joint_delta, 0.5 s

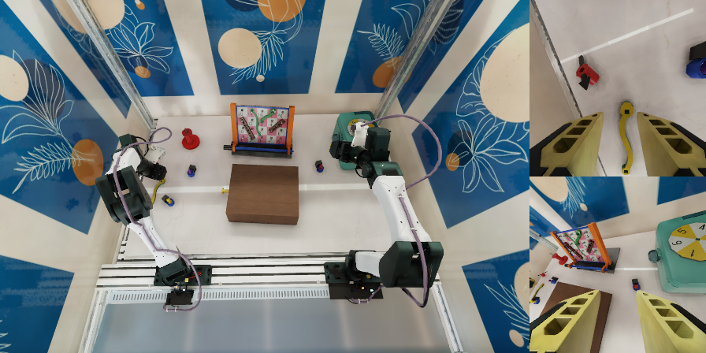R joints -1 72 62 -25 -20 10, 380 -258 256, 77 31 -55, 14 -93 -34, 43. L joints 25 116 84 -43 9 42, 406 463 55, 29 -2 -96, -30 -95 -7, 41. Camera -146 7 973, 50 0 -87, -2 -100 -1

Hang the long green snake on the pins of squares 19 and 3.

R500500500500500500501 L500537490505505499501
